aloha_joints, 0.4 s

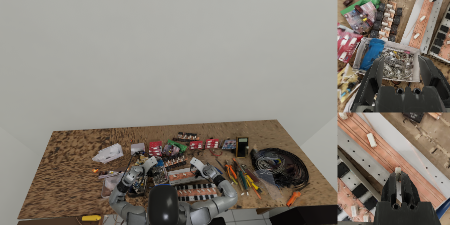R joints -35 -67 47 1 47 39 35, 286 -197 54, 28 39 -88, 77 -64 -4, 8. L joints -41 53 -17 -27 -46 75 -35, 286 65 155, 34 -65 -67, -88 -48 2, 54. Camera -129 -13 1134, 68 -2 -74, -5 -100 -2
[-0.712, 0.928, -0.305, -0.477, -0.797, 1.301, -0.610, 0.64, -0.619, -1.177, 0.822, 0.018, 0.812, 0.685, 0.610, 0.09]

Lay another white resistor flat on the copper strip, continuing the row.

[-0.712, 0.928, -0.305, -0.477, -0.797, 1.301, -0.610, 0.66, -0.631, -1.138, 0.839, 0.059, 0.766, 0.637, 0.611, 0.00]
